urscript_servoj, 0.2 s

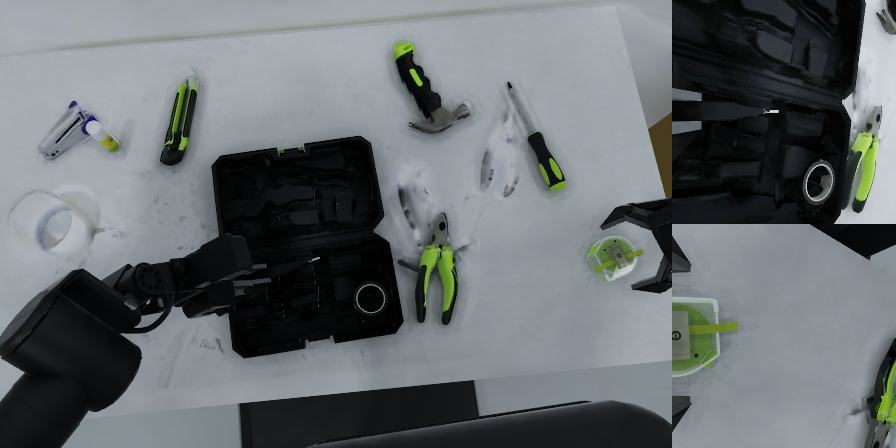R joints 11 -59 9 -79 7 -31 73, 252 -393 31, -13 48 -87, 96 27 0, 88. L joints 14 50 -23 -123 -2 32 -46, 275 145 40, 13 -60 -79, -98 -21 0, 16. Camera 157 40 835, 23 -2 -97, -10 -99 0
servoj([0.1927, -1.0281, 0.1598, -1.3858, 0.1302, -0.5337, 1.2684]) # right
rq_move(45) # right
servoj([0.2387, 0.8730, -0.4079, -2.1429, -0.0321, 0.5536, -0.7972]) # left
rq_move(217) # left

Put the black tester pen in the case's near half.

servoj([0.1600, -0.9987, 0.1855, -1.3423, 0.1566, -0.5543, 1.2604]) # right
rq_move(42) # right
servoj([0.2336, 0.8647, -0.4194, -2.1174, -0.0395, 0.5343, -0.7923]) # left
rq_move(255) # left
